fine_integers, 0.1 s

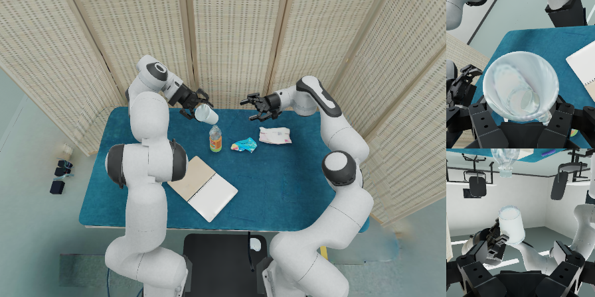R 642 -76 305, -40 92 1, -92 -40 -2, 85. L 603 101 329, -34 -76 -55, -47 64 -60, 67. Camera -86 15 1228, 50 1 -87, 3 -100 1
64163,-7622,30502,-15008,9599,15007,8500,60279,10073,32922,4115,-23462,10624,6651

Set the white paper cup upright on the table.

65891,-11159,29730,-15228,9713,15310,8479,60795,14698,26791,8521,-23084,9737,6663
